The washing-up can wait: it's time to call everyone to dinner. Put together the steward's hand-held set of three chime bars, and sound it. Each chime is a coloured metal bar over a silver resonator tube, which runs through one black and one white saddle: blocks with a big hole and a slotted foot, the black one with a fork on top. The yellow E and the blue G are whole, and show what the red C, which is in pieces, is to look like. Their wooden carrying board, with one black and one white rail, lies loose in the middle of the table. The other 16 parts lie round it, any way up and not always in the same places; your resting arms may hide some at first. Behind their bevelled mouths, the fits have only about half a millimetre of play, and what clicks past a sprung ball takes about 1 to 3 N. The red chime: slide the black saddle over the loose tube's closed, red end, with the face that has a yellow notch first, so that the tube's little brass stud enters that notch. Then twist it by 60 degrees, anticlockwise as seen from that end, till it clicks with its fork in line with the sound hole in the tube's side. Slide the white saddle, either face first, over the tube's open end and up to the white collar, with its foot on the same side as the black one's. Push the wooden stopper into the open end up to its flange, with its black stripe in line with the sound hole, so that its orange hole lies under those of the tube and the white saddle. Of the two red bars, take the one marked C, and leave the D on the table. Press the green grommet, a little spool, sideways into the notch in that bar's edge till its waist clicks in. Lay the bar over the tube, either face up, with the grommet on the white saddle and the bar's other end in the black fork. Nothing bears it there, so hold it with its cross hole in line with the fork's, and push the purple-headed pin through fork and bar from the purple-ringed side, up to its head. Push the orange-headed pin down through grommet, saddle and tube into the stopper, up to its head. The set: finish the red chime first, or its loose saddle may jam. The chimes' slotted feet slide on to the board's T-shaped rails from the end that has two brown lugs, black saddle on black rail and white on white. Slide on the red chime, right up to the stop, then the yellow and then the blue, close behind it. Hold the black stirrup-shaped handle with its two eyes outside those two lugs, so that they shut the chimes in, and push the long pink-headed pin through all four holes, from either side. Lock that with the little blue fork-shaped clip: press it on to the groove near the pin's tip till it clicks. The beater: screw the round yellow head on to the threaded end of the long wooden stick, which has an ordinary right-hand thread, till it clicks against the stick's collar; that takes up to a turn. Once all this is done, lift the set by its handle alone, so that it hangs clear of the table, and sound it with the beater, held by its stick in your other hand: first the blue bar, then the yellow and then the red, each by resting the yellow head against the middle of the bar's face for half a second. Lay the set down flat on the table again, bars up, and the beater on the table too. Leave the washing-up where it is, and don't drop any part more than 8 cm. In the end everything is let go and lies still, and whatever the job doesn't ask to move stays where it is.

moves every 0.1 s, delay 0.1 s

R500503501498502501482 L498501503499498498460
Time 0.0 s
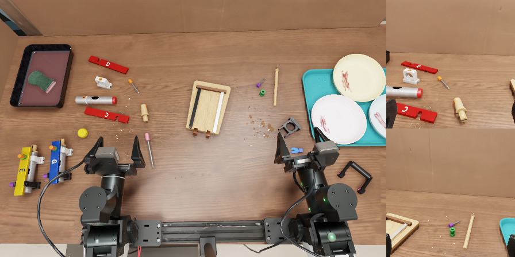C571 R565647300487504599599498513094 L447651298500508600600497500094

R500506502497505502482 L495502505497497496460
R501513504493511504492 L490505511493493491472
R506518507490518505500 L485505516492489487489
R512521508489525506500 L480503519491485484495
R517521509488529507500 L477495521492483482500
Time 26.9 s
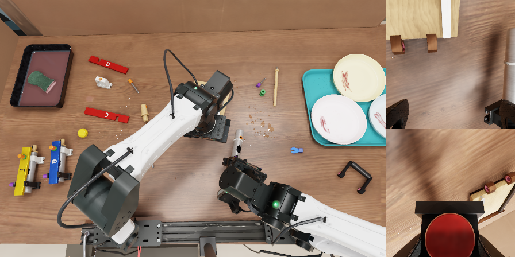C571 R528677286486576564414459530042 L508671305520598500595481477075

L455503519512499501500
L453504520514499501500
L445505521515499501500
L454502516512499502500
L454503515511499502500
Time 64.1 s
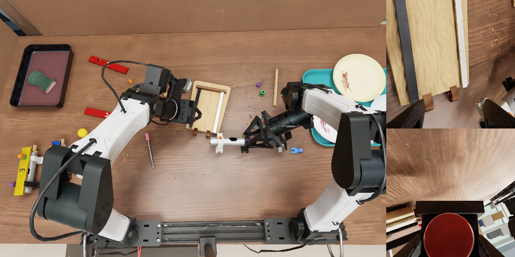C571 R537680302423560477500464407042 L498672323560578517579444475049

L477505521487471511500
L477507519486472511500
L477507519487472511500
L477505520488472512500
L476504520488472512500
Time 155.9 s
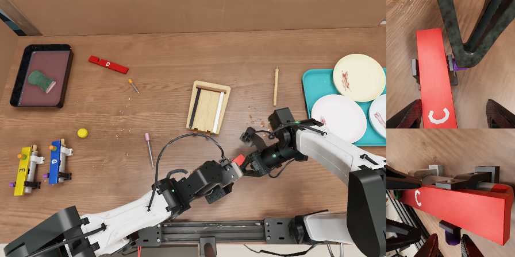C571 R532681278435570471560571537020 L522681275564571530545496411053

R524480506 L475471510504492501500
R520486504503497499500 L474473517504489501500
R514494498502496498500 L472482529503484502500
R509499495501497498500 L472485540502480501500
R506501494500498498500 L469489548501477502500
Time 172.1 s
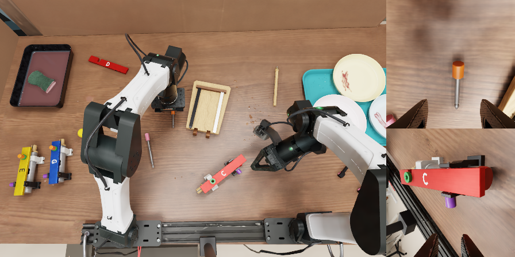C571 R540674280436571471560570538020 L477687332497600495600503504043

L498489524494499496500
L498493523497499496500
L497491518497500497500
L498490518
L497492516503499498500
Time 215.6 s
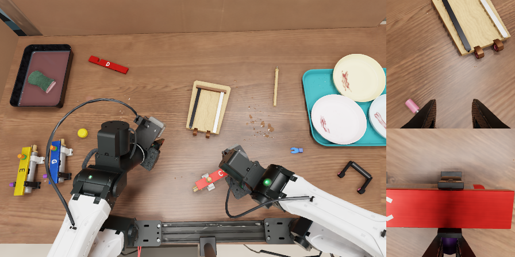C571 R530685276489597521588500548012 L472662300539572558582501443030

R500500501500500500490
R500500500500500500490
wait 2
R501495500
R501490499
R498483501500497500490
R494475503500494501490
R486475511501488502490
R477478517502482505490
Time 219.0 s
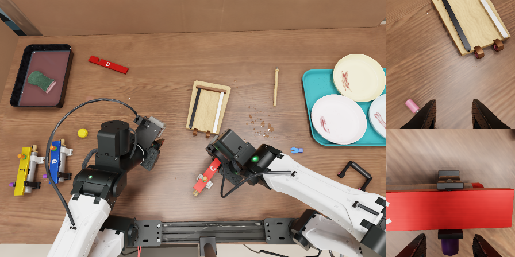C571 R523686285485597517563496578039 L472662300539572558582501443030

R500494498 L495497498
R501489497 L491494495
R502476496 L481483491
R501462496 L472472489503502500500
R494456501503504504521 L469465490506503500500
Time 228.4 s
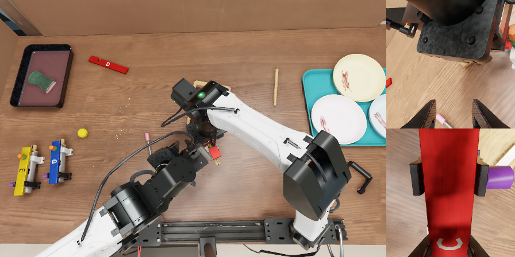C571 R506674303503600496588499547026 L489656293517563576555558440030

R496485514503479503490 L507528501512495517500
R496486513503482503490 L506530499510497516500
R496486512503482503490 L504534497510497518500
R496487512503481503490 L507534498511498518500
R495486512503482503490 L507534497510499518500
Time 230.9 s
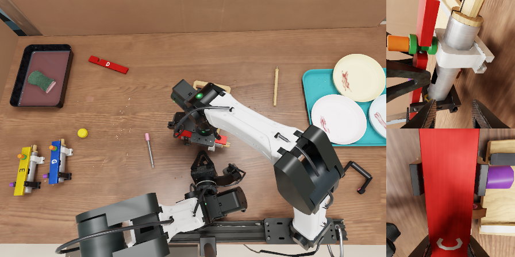C571 R505679305502600498521501598026 L504682293494540592522590462030

R499496503
R498496502
R498496502
R498496502
R498496502
R498497502
R498497502
R498497502
R499497502
R499497502
R499497502
R499497502
R499497501
R499497502
R499497501
R499497501
R499498501
R500498501
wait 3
R501501501
R501503502501500501490
R502505503
R504506502501500500490
R506506498
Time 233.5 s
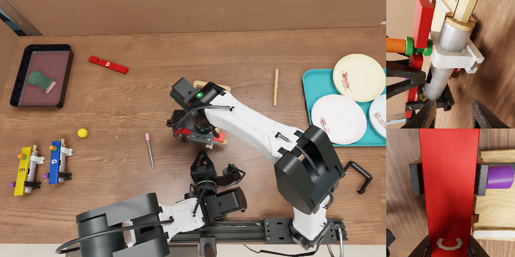C571 R503679308499600501521499598026 L504682293494540591522590462030

R507506496
R508507494
R508507494
R508507494
R507505495
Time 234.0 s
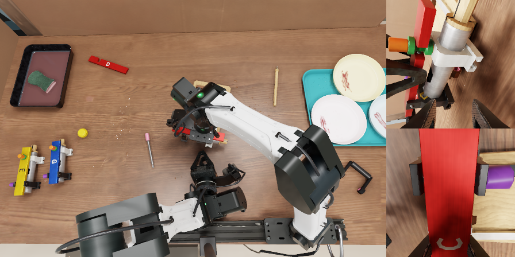C571 R503680308499600502521499598026 L504682293494540591522590462030

R505503497
R504503498
R503503499
R502503499
R502503499
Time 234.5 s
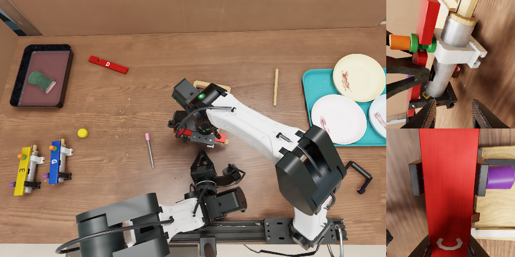C571 R504680307499600501521499598026 L504682293494540591522590462030

R502502499
R502502499
R501502500
R501502500
R501502500
R501502499
R501502500
R501502500
R501502500
R501502500
R501502500
R501502500
R501502500
hold
R500500497
R499497494
R500497496
R500496497
R500496497
R500496497
R500496497
R500496497
R500496497
R498496498
R494493501
R494493501
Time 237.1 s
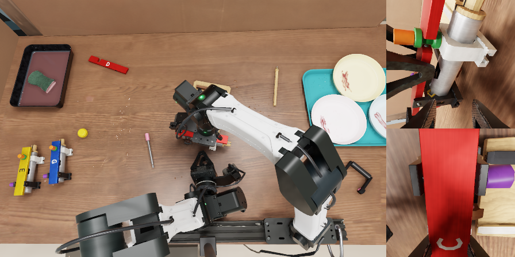C571 R506681306502600500521499598026 L504682293494540591522590462030

R495493501
R496493502
R496494502
R496494502
R496496502
R497497502
R497497502
R497497502
R497497502
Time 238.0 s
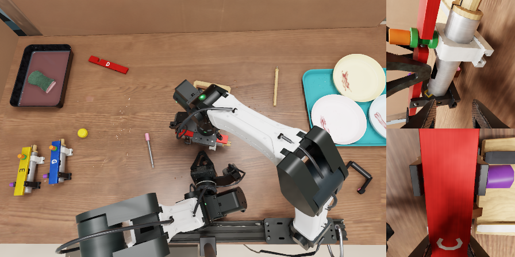C571 R506680306501600501521499598026 L504682293494540591522590462030

R498498501
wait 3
R499502501
R499504501
R498505502
R499506501
R499506501
R499506501
R499506501
R499506501
R499506501
R499506501
R500506500
R500506499
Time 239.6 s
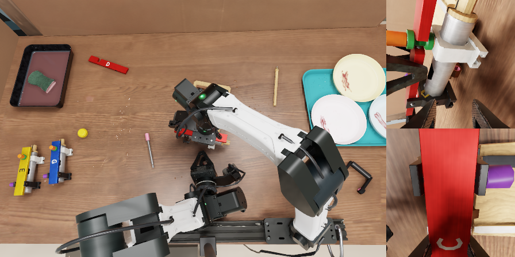C571 R505679307500600502521498598026 L504682293494540591522590462030

R501506499
R501506499
R501505499
R501505499
R501503499
hold
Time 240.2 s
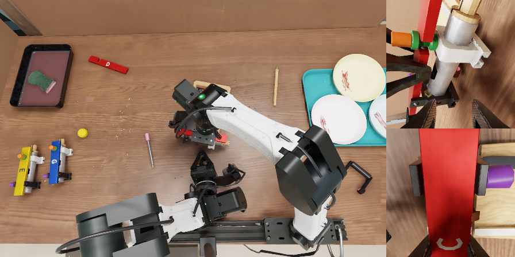C571 R505680307501600501521499598026 L504682293494540591522590462030

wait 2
R502501502
R503501504499499500490
R502500503
R502500503
R501498503
R501497503
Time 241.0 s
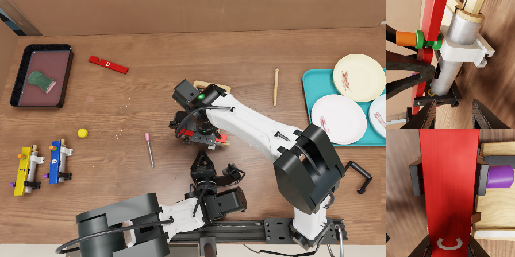C571 R505681307501600500521499598026 L504682293494540591522590462030

R501497503
R501497503
R501497502
R500498501
R500499502
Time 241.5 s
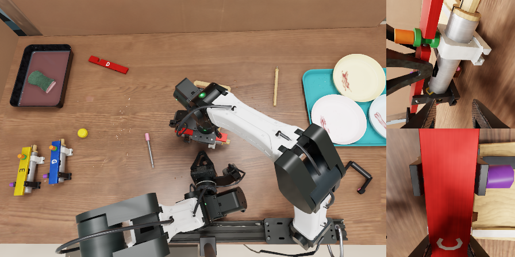C571 R505681308500600501520499598026 L504682293494540591522590462030

R501499503
R501500505
R502501505
R503501506
R504501508
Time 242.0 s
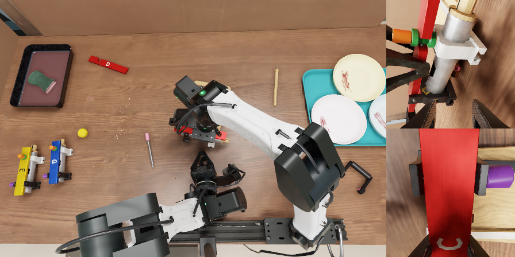C571 R505681309499600500519500598026 L504682293494540591522590462030

R504500509
R505500510
R505500508501502498490
R505500506502502498490
R505501505502502498490
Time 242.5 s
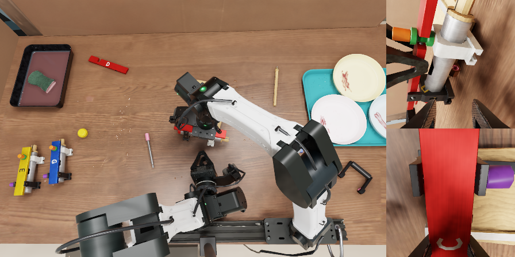C571 R505680310498600499519502598026 L504682293494540591522590462030

R505501505502502497490
R506501504501502497490
R505501504502501497490
R505501505502501498490
R505501504502501498490
R505501503
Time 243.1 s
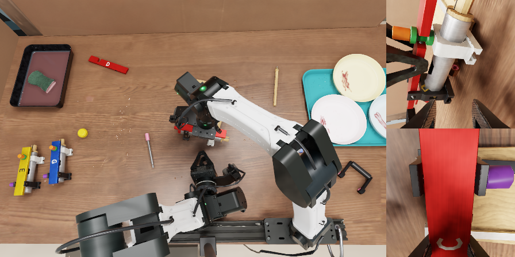C571 R505680311498600499519501598026 L504682293494540591522590462030

R503501501
R502501500
hold
hold
R499500498
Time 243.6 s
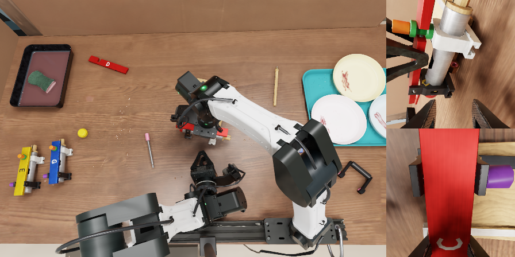C571 R506681312500600501520499598026 L504682293494540591522590462030

R499500498
R499500498
R499500498
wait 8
R498500496
R496500494
R495500493
R496500492
R496500490
R496500490
R496499492
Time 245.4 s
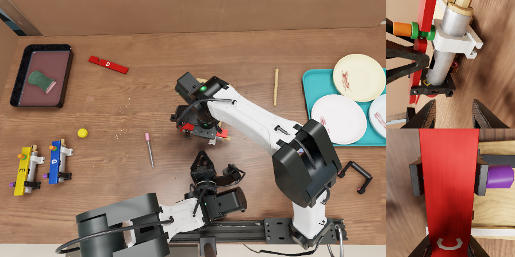C571 R506681311501600500522500598026 L504682293494540591522590462030

R496498493
R497498494
R497498494
R497498494
R496497495
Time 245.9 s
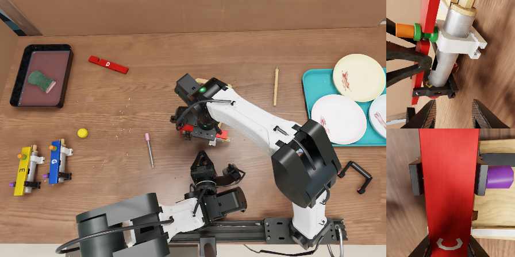C571 R506681310501600500522500597026 L504682293494540591522590462030

R497496498
R498496500
R499496501
R499495501
R499496501
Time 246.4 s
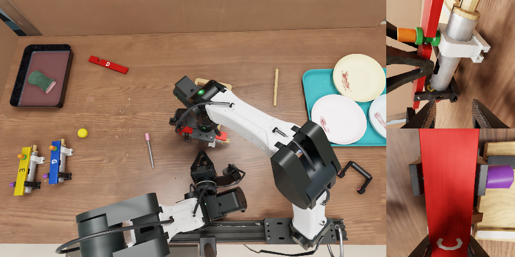C571 R505681309501600500521500598026 L504682293494540591522590462030

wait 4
R502500503500501499490
R504500506499502499490
R504500506
R502500506
R501500506
R501500506
R501500506
R501500506
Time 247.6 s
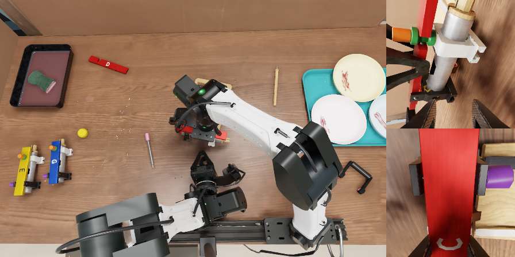C571 R505680309501600500521500598026 L504682293494540591522590462030

R501502504
R501504502
R501506501
R502506502
R502504504
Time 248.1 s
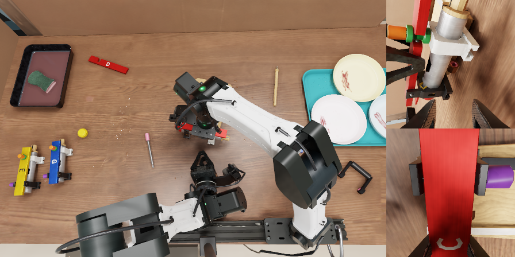C571 R505680311500600501522499598026 L504682293494540591522590462030

R502501506
R501499507
R501500507
R501500507
R501499507
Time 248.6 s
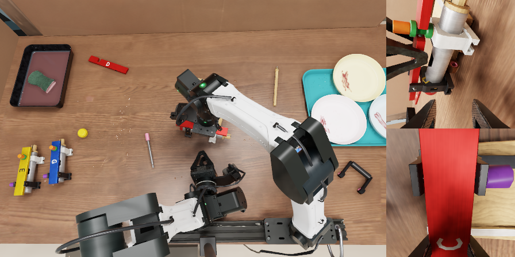C571 R506681313501600500523500597026 L504682293494540591522590462030

R501499504
R500499502
hold
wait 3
R500500502501500500514
R500500502500500500511
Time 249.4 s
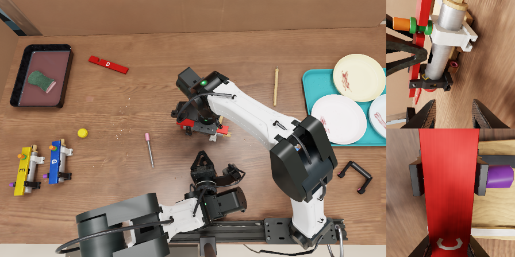C571 R507681314501600500522500597026 L504682293494540591522590462030

R497505504500500500509
R495513503500500500500
R493523502
R490530501
R493527504
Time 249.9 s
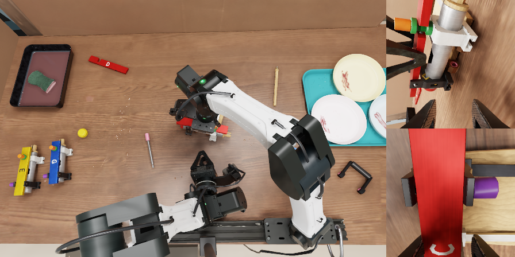C571 R505682316500600501522499597037 L504682293494540591522590462030

R497521507499501499500
R501514513
R504512518
R508511523
R510509525
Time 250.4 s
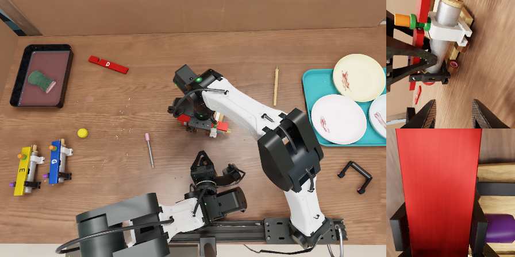C571 R503686321499600501523500597036 L504682293494540591522590462030

R511509524
R510509522499499497500
R510509522499499497500
R510509522499499497500
R511509523
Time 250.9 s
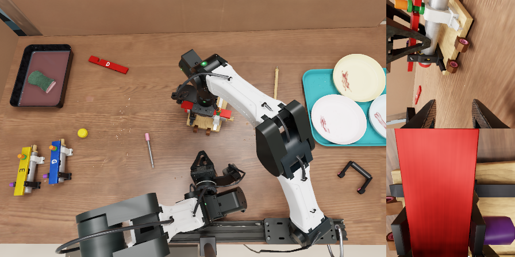C571 R505686332498600501524499597036 L504682293494540591522590462030

R511510523
R511510523
R511510523
R510511521
R509511519
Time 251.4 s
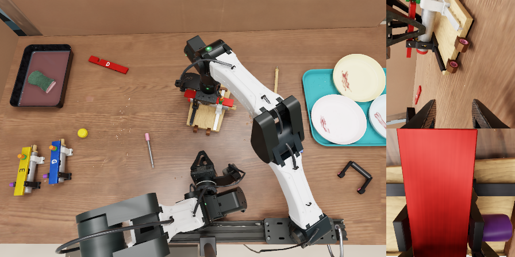C571 R508685342498600501524499597036 L504682293494540591522590462030

R508511515
R506512508
R506513507
R507513506498500497500
R507513508
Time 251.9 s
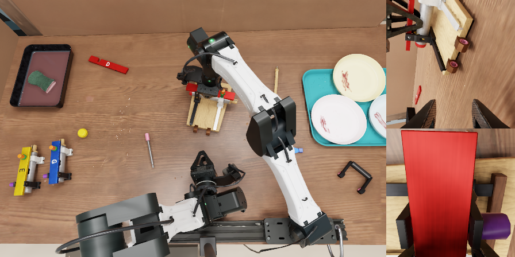C571 R509685348498600502523499597036 L504682293494540591522590462030

R507513509
R506513506
R506513506
R506513506
R506513504498500497500
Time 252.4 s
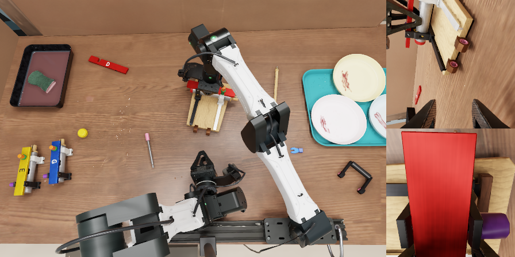C571 R510685350498600503523498597036 L504682293494540591522590462030

R506514502497500497500
R505514501497500497500
R505514501497500497500
R506514500496500497500
R505511500497501497500
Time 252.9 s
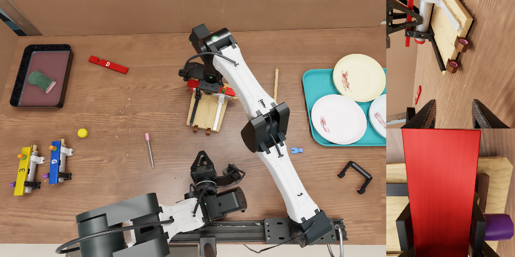C571 R510686351499600502523498597036 L504682293494540591522590462030

R502504500
hold
hold
hold
R499500498501500500516
R497501496501500500516
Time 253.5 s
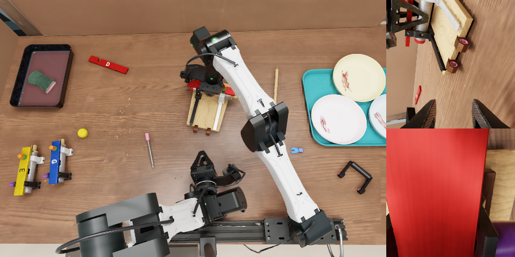C571 R512688351500600501523499597040 L504682293494540591522590462030

R495498494501500501508
R492495492502500502500
R492480490502499503500
R495468488
R493454491
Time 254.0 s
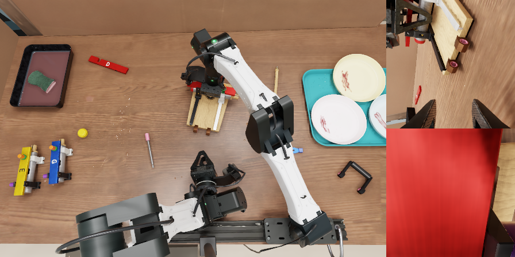C571 R513689350502600501523499597052 L504682293494540591522590462030

R490442497506500505500
R488462502507500506500
R490486497502500503500
R491491495
R491491496
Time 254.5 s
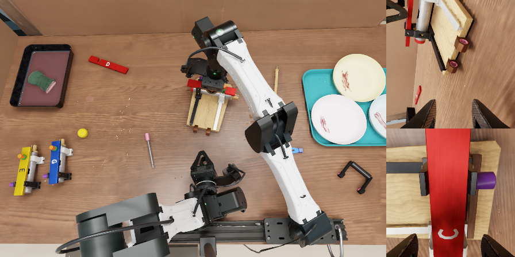C571 R513677349500600505523495597052 L504682293494540591522590462030

R491491496
R491491496
R491493496
R492496496
R494497497
R497498499
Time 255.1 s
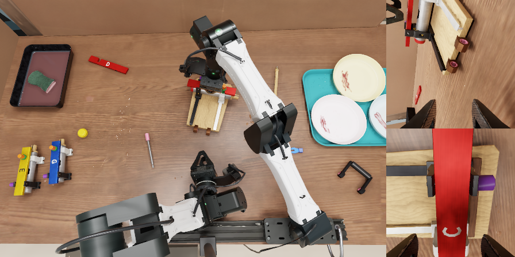C571 R512675349500600506523495597052 L504682293494540591522590462030

hold
hold
hold
R500496499501500502500 L493500500498498501529
R501492499 L485500500496496502529
R501485500 L473497499493491502514
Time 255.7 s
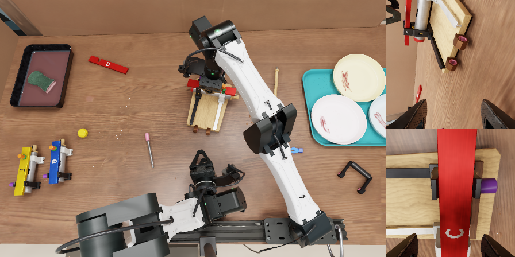C571 R511675348499600505523495597052 L502683293493541591518590461051

R501486501 L482493500495492497500
R501486502503500502500 L495490504499493491500
R501486502503500501500 L505491505501496490500
R501487502503500501500 L505492505501497493500
R501487502 L505492505501498494500
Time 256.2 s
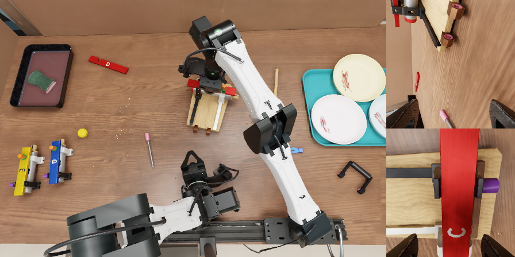C571 R511674348499600505523495597052 L496684291486546588516589457058

R501487502 L505491505501498494500
R501487502 L505492504501498495500
R501488501 L504494503501499497500
R501492501 L502498501
R501497501
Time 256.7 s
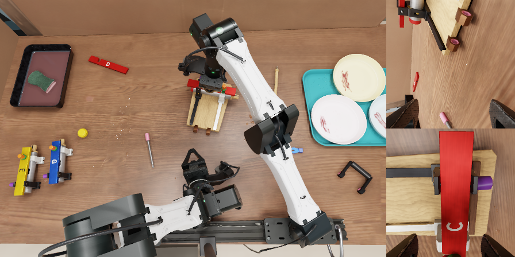C571 R511671348498600507523494597052 L497682292486546588521588458058

R502501500
R502502500
R502502500
R501502500
R501502500
R501502500
R501502500
R501502500
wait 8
R501501500
R502499501
R503495502501500501500
R505491503502500502500
R508485504503500503500
R512480505504500504500
R516475505506500505500
R517469502507499506500
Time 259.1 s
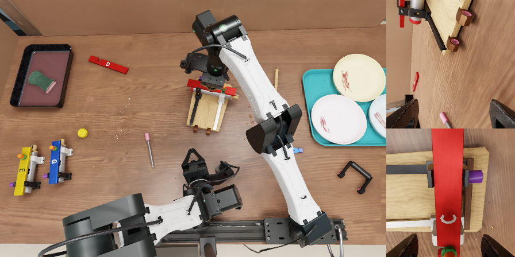C571 R513669350497600509524492597052 L497682292486546588521588458058

R518468498508499507500
R521470492507498507500
R522475490506498506500
R522486489505498505500
R523491485505498505500
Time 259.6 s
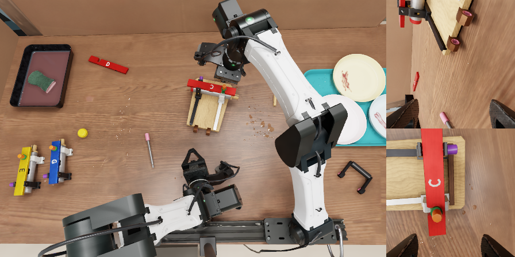C571 R522657349491598520526483595052 L497682292486545588521588458058

R523491482506498506500
R524491480506498506500
R523493478506498505500
R522498476506498505500
R520502475505498504500
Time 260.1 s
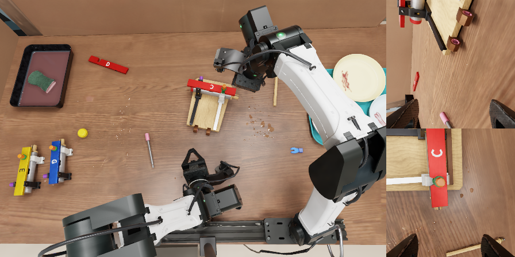C571 R532653342486595530527475593052 L497682292486545588521588458058

R520505474505498504500
R517506476505498504500
R515508477504497504500
R513509480504497503500
R510510483503498503500
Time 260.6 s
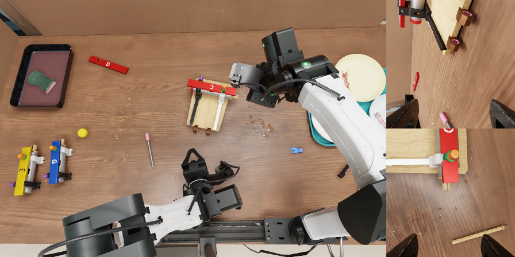C571 R540653333483591537528468591052 L497682292486545588521588458058

R507510486502498502500
R504508490501498502500
R502507494
R500506497
R500505498
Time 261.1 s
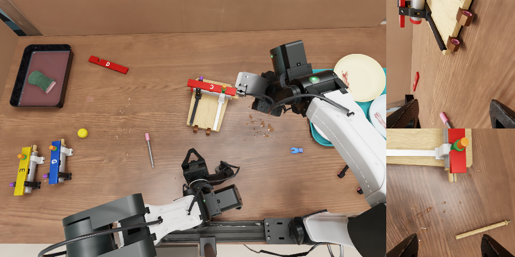C571 R543655329482590539528466590052 L497682292486545588521588458058

R500505498
R499505498
R499504498
R499502499
hold
